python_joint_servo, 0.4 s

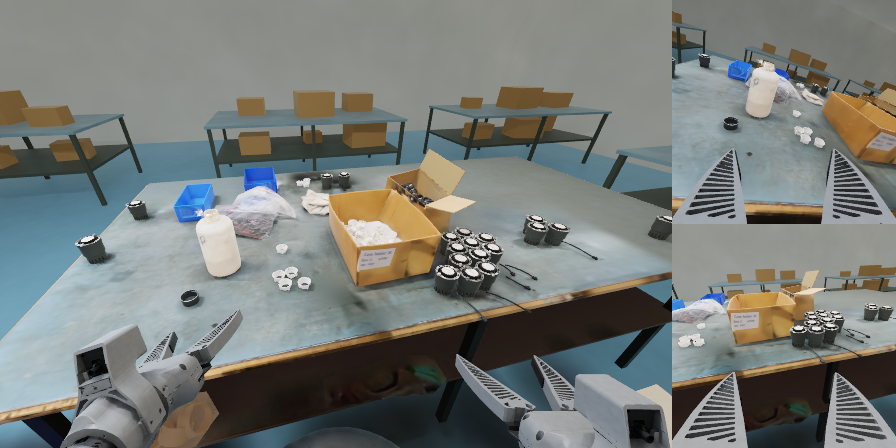R joints -160 5 7 -163 6 -6 8, 157 -248 144, 92 2 -38, 1 -100 -3, 119. L joints 140 -17 -9 -167 -16 30 -10, 220 263 153, 93 2 -36, 13 -94 30, 119. Base. Camera -116 25 570, 86 0 -50, 0 -100 1
right.servo_j([-2.794, 0.093, 0.121, -2.850, 0.102, -0.103, 0.146])
right.gripper.move(0.119)
left.servo_j([2.448, -0.300, -0.154, -2.909, -0.283, 0.526, -0.176])
left.gripper.move(0.119)
base.move(0.000, 0.000, 0.000)

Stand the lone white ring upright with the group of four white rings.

base.move(0.017, -0.006, -0.026)
